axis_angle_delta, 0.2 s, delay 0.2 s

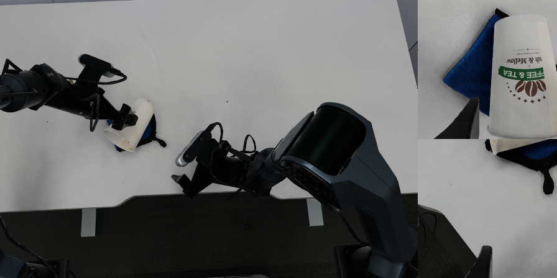R 228 22 101, 31 60 -74, 78 -60 -17, 79. L 348 183 138, 13 -36 -92, -50 -83 25, 98. Camera 15 -14 942, 31 -2 -95, -5 -100 0

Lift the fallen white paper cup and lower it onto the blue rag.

right position: 1.7 0.8 2.5; rotation: 0.81 -0.43 -0.39 5.7; gripper: 8.0
left position: -1.0 0.3 2.0; rotation: 0.54 -0.84 0.02 1.9; gripper: 10.0
